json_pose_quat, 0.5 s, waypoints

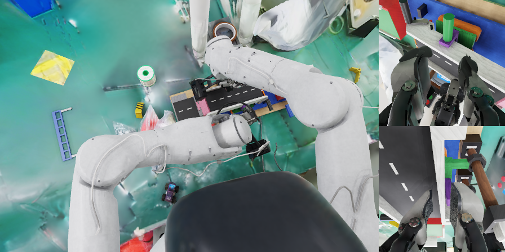R 512 -198 128, 1 -18 -98, 100 7 0, 19. L 369 -214 172, 32 -45 -84, -9 86 -50, 28. Camera 193 25 1044, 21 -5 -98, -25 -97 0
{"right": {"position": [0.512, -0.198, 0.128], "rotation": [0.065, 0.680, 0.728, -0.060], "gripper": 0.019}, "left": {"position": [0.369, -0.214, 0.172], "rotation": [0.144, -0.083, 0.954, -0.248], "gripper": 0.028}}

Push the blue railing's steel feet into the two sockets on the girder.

{"right": {"position": [0.512, -0.189, 0.205], "rotation": [0.064, 0.680, 0.728, -0.059]}, "left": {"position": [0.341, -0.113, 0.157], "rotation": [0.132, -0.315, 0.909, -0.238], "gripper": 0.033}}
